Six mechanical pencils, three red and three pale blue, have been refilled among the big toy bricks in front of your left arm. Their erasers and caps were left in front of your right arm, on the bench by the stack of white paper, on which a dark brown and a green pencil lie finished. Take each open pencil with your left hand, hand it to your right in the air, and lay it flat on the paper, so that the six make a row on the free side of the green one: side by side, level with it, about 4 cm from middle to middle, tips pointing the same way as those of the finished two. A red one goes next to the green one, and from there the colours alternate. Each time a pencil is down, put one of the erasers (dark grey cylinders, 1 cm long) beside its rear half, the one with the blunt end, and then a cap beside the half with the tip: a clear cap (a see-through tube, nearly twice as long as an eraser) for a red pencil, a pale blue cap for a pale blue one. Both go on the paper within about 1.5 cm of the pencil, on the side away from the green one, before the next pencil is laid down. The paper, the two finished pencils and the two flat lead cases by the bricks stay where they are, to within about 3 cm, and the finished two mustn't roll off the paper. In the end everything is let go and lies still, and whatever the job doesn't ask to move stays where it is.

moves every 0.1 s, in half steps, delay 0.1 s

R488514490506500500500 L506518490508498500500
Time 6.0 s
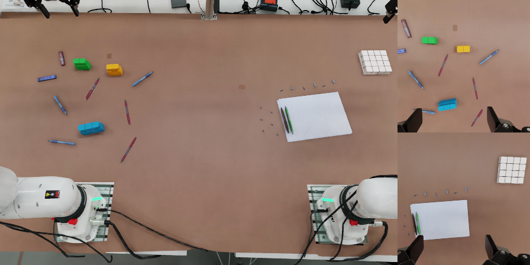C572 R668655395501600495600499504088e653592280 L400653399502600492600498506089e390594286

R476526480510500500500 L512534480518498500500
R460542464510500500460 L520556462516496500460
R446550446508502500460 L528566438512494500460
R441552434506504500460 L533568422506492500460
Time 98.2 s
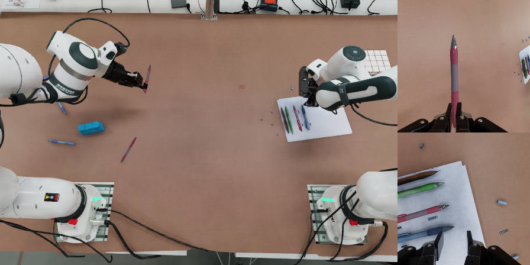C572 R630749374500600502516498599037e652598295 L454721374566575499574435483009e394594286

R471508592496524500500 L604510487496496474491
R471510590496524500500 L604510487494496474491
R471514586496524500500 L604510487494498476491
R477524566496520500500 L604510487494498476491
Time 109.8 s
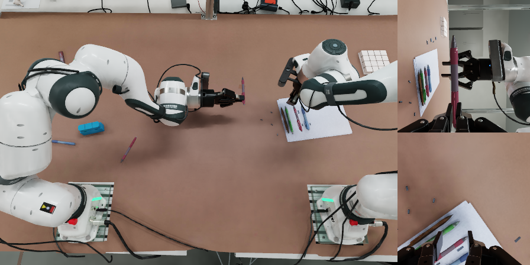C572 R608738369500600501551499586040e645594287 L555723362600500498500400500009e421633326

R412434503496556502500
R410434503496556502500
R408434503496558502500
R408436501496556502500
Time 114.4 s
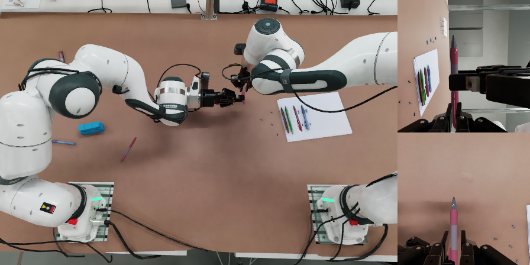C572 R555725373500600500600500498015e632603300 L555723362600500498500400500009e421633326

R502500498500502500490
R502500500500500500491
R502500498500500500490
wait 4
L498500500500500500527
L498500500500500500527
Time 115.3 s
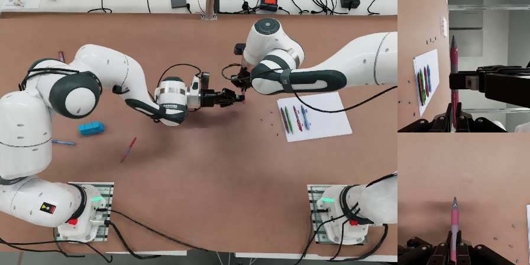C572 R555725373500600500600500498009e632603300 L555723362600500498500400500009e421633326

L498500500500500500527
L500500500500500500517
L500500498500500500505
hold
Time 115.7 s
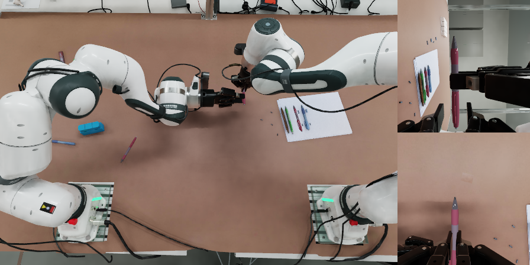C572 R555725373500600500600500498009e632603300 L555723363600500499500400500036e421633326

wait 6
R520498500 L478498498
R542500498 L456498500
R570502495 L426498497
R590504493 L402496497
R598506487502496502490 L386492495496500510500
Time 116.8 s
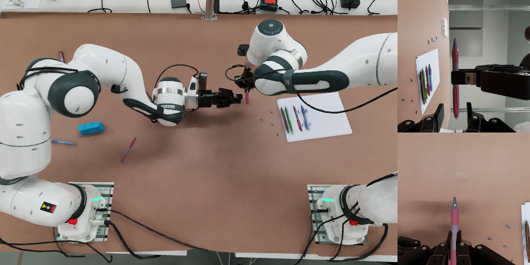C572 R560726373501600500600499498009e633602299 L551725363600500498500400502036e419633326

R598508481 L380486489492500518500
R596510475 L380480483486500526500
R594512473500496504490 L382476477484500530500
R592514473500496504490 L382480473482498532500
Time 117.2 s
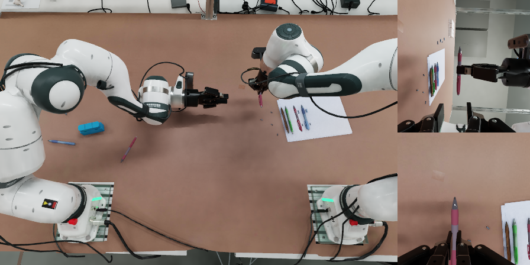C572 R575729372502600500600498500009e637598294 L536725363600505498505400507036e412626325

R592516475500496504490 L382482473482498534500
R590516477500496504490 L380486471482496534500
R590516477502496504490 L380488471482494534500
R590516477502496506490 L380488471482494532500
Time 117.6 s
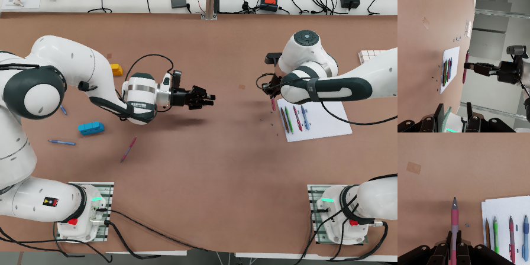C572 R589733368502600499600498503009e640596289 L522724360598518497519403518036e407615317

R590514477502496504490 L380486469484492532500
R592514477 L380486471484492532500
R590514477502496504490 L382486471484490532500
R588514479 L382484471484490532500
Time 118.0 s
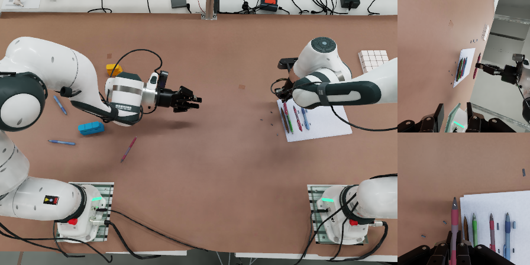C572 R603737365502600499600498505009e642594286 L507724357595531497531409528036e403606307

R590514479 L382484473484490532500
R590514479502496504490 L382482473486488532500
R590514481 L382482475486486532500
R590516481502496502490 L382482475486486532500
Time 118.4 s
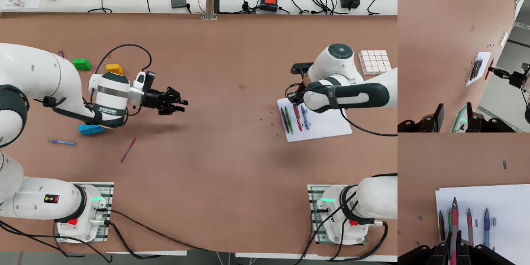C572 R616740362501600499600499507009e645593283 L493724354590544496542418538036e400599296

R590516481504496502490 L382482473486486532500
R588518481 L382482475488484532500
R588518481504496502490 L382482477490484530500
R586524481 L384482477490482530500
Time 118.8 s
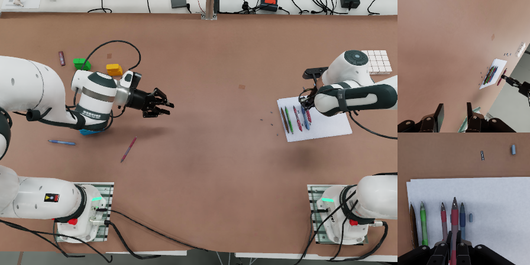C572 R630744360501600499600499510009e647593283 L478724350582557495551429548036e398594284

R580528485502496502490 L386480477490482530500
R556520490 L414482483494486522500
R534530496 L422482485496486520500
R516536502 L428484487498488518500
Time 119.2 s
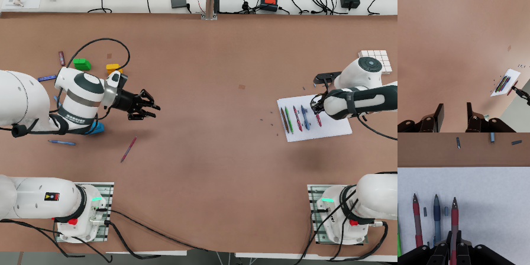C572 R641748357501600499599499511009e649593283 L465723347575566496557440556036e396591273

R506538504502496502490 L438486492498490516500
R504540506 L442486494500490514500
R502538506 L446484496500490512500
R504534508 L452486496502490510500
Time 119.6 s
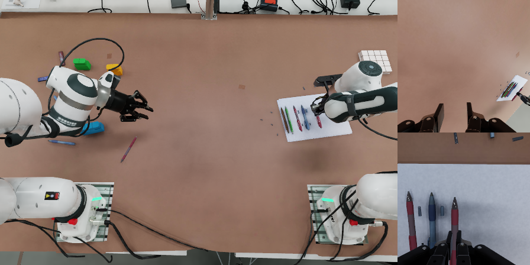C572 R642751356500600500599500512009e650593286 L458723345570571495559446560036e396590267

R502530508 L456484498502492510500
R502526510 L460484498502492510500
R500524510 L464484498502492508500
R500522512 L466484500504492508500
